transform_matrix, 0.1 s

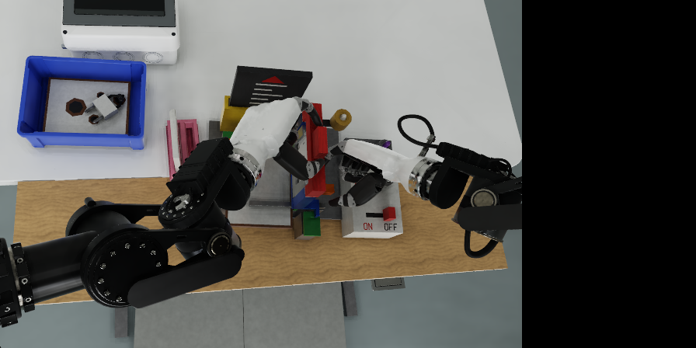R 334 -23 119, -33 86 -40, 94 30 -15, 44, tips -113 109 152, -126 174 164, -106 114 121, -122 112 104, -143 110 95. L 375 13 209, -2 -94 -34, 100 -3 1, 50, tips 47 103 187, 50 187 197, 52 125 145, 71 129 131, 93 133 126. Camera 153 203 774, 29 -17 -94, -4 -98 17
right matrix: 0.006 0.944 -0.331 0.334 0.422 0.297 0.856 -0.023 0.907 -0.145 -0.396 0.119; gripper: 0.044; thumb: -0.113 0.109 0.152; index: -0.126 0.174 0.164; middle: -0.106 0.114 0.121; ring: -0.122 0.112 0.104; little: -0.143 0.110 0.095
left matrix: 0.016 1.000 -0.025 0.375 0.338 -0.029 -0.941 0.013 -0.941 0.007 -0.338 0.209; gripper: 0.050; thumb: 0.047 0.103 0.187; index: 0.050 0.187 0.197; middle: 0.052 0.125 0.145; ring: 0.071 0.129 0.131; little: 0.093 0.133 0.126

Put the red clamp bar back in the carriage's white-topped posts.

right matrix: 0.009 0.940 -0.342 0.331 0.422 0.306 0.853 -0.022 0.907 -0.152 -0.394 0.119; gripper: 0.061; thumb: -0.114 0.106 0.153; index: -0.126 0.179 0.163
left matrix: 0.017 1.000 -0.026 0.375 0.336 -0.030 -0.941 0.013 -0.942 0.007 -0.337 0.209; gripper: 0.058; index: 0.050 0.188 0.197
